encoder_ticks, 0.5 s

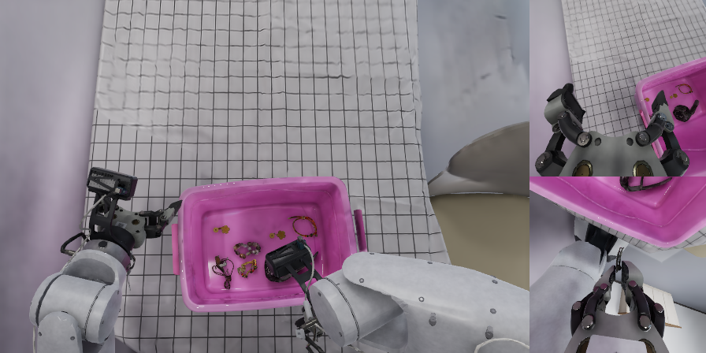R joints 40 -62 -36 -120 54 38 53, 250 -84 263, -20 6 -98, 48 -86 -15, 10. L joints 89 -85 -92 -126 78 -8 -65, 455 234 244, 79 -14 -60, -17 -99 0, 121. Camera 317 36 996, 24 -3 -97, 5 -100 4
2502,1343,1636,685,2659,2477,2648,10,3057,1079,997,612,2940,1961,1310,121

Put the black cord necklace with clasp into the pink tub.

2531,1345,1646,687,2665,2466,2677,3,3057,1079,997,612,2940,1961,1310,121
